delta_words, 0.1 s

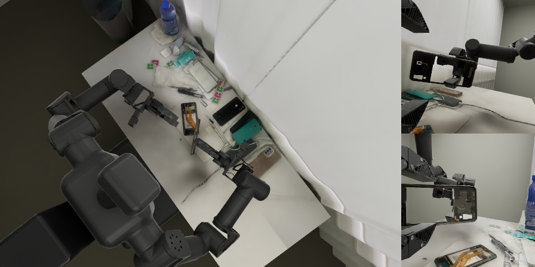R -20 1350 33, -80 9 59, 13 99 2, 73. L -87 1342 98, 83 -1 -56, -6 99 -11, 108. Camera 1500, 0 100 5, 100 0 0

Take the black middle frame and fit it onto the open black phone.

R away 2 tipnear 1 cw 1 tipleft 2 close 10 L right 5 down 1 near 5 tipaway 2 cw 2 tipright 2
